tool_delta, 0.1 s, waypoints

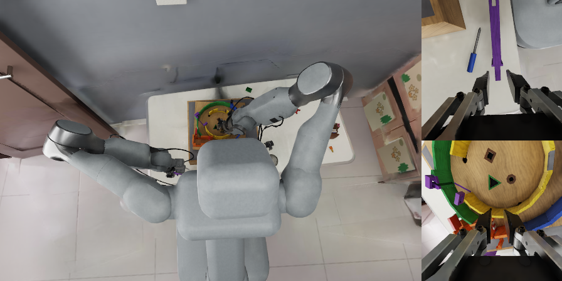R 42 1141 421, -31 94 15, 84 34 -43, 21. L -202 1241 221, 2 100 1, -6 2 -100, 26. Camera 1316, 0 95 31, 100 0 0

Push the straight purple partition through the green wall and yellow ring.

R500500504500500499501 L497499504499499501501
